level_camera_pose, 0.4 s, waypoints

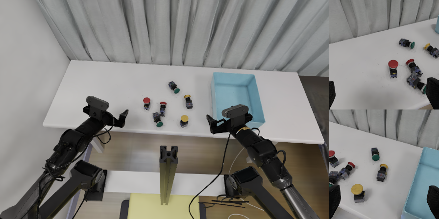R 229 651 391, -31 43 85, 93 -3 35, 101. L -190 652 414, 32 45 83, 92 5 -38, 101. Camera 922, 1 85 53, 100 -1 0
R557663348469543585593497535101 L453663354532545583592505462101

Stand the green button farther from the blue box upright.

R548656353466560572591501542101 L464656357540558571586503449101
